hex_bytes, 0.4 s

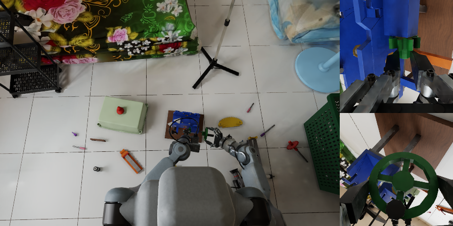R 227 1373 331, -63 57 52, -11 60 -79, 84. L 112 1368 349, 18 80 57, -10 59 -80, 14. Camera 1515, 0 95 32, 100 0 0

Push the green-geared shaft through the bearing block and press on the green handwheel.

8297A98169737AF62E4C87FF7FA805800800800FFF
